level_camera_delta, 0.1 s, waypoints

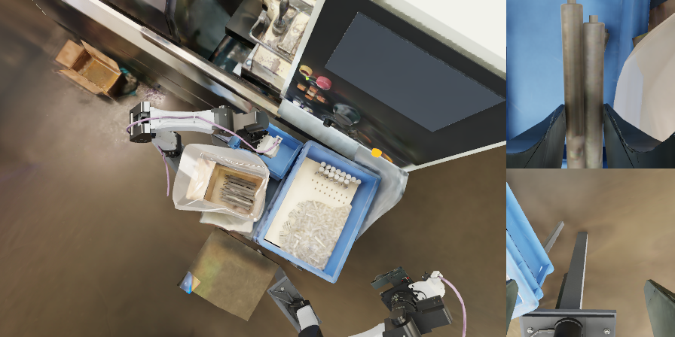R 416 994 -230, 36 89 30, 62 2 -78, 87. L 21 1143 236, 54 78 -32, -48 -2 -88, 25. Camera 1299, 0 99 14, 100 0 0

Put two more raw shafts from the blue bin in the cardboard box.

R500500500 L493459481497500489475
